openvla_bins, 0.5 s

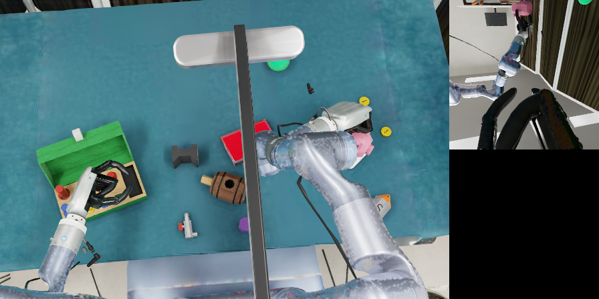R 302 -31 1343, 22 46 86, 56 -78 27, 60, tips -12 87 128, -24 136 147, -25 78 85, -39 80 71, -56 81 63. L -205 67 1211, 94 -33 -6, -29 -89 34, 21, tips 30 94 118, 54 116 139, 40 78 77, 54 79 64, 69 81 54. Camera 1331, 0 -35 -94

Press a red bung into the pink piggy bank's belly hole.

128 128 127 127 129 127 195 127 126 130 128 131 128 128 128 128 128 128 128 128 128 128 128 128 128 128 128 128 69 128 128 128 128 128 128 128 128 128 128 128 128 128 128 128
